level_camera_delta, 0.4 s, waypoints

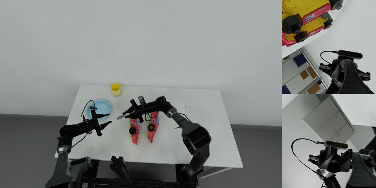R -91 777 397, -90 42 -10, 39 70 -60, 20. L -192 773 370, 76 37 53, -26 -58 77, 35. Camera 1023, -1 82 57, 100 1 0

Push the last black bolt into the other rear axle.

R567520526531495451489 L430565581471503551501
